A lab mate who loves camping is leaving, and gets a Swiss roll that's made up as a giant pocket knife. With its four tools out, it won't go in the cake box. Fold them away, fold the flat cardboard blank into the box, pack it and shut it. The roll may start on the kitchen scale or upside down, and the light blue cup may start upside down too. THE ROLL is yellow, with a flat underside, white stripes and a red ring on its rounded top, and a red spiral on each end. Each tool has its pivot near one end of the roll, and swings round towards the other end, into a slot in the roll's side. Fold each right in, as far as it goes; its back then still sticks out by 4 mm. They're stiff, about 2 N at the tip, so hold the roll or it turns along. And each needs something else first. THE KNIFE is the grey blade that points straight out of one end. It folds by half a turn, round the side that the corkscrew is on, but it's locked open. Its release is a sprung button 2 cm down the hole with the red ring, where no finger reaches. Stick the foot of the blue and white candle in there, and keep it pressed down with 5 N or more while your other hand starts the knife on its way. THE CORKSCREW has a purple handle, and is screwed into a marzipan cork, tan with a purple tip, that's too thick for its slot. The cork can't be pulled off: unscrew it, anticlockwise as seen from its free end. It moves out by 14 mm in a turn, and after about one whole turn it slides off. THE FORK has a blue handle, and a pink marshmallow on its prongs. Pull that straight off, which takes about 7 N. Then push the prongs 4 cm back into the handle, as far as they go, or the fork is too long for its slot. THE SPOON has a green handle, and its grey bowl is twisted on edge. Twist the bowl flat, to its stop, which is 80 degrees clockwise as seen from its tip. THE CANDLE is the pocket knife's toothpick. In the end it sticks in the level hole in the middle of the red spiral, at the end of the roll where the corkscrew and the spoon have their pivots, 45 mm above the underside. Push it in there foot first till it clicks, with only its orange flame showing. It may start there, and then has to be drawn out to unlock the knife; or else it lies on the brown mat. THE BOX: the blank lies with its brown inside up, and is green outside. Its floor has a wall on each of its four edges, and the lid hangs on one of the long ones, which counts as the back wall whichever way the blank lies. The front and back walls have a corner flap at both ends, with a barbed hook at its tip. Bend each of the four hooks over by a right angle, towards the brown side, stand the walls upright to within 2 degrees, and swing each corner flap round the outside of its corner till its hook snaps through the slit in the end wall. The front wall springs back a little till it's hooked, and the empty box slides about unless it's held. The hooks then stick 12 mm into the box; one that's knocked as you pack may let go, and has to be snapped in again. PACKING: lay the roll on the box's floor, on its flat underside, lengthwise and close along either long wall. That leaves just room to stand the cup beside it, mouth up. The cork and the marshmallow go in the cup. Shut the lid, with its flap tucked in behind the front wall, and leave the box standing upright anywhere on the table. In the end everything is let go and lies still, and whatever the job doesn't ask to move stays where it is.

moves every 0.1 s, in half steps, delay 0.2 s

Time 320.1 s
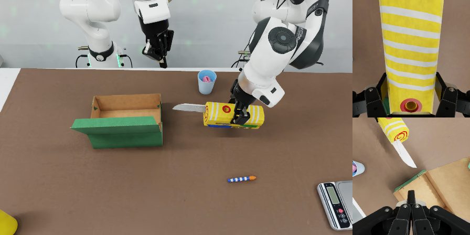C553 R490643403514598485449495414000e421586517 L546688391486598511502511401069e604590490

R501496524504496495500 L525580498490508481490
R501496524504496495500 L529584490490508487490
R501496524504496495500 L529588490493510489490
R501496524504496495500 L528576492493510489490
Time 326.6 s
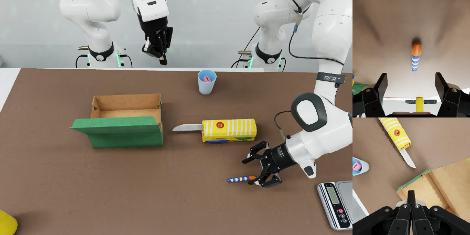C553 R490642405517598487450497413000e421586519 L557714349431572494512503401073e619610457

L502500491493502505500
L502500491493504505500
L502500491493504505500
L502500491493502505500
L502500491493502505500
L502500491493502505500
L502500491493502505500
L502500491493502505500
L502500491493502505500
L504500493495502506500
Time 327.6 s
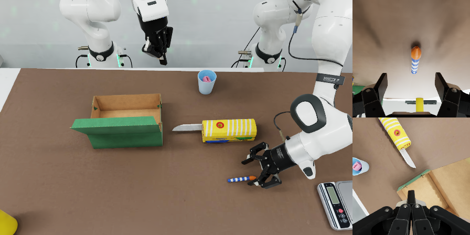C553 R490642405517598487450497413000e421586519 L557715349431572493512502401073e619611457

L504500495
L503500497
hold
L497498497
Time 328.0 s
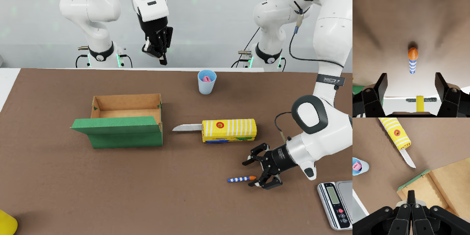C553 R490642405517598487450497413000e421586519 L558715348430571492512500401073e620611456

L498498499
hold
hold
hold
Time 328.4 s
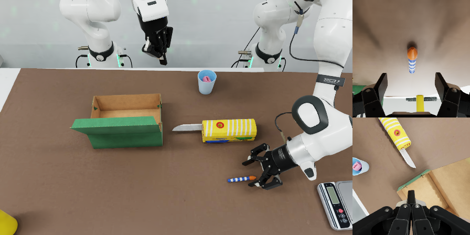C553 R490642405517598487450497413000e421586519 L557715348429570492511500401073e620611456

R507526488500514500500 L500504500500500500483
R518552476498526499500 L500508500500500500483
R520562473498530499500 L500510500500500500484
R520580467500534500500 L501514498500500500485
R514588462500538503500 L501516498500500500487
